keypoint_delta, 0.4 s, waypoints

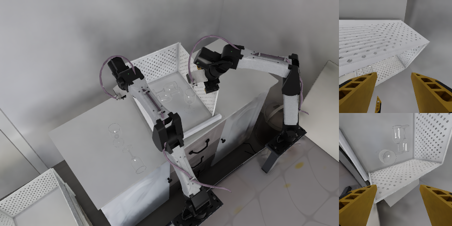R 152 896 850, -25 86 45, -31 -51 80, 84. L -132 892 825, 17 73 67, -53 -50 68, 66. Camera 1169, 0 80 59, 100 0 0

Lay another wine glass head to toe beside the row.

R452544457574468604482451525 L415541405524489504560445529
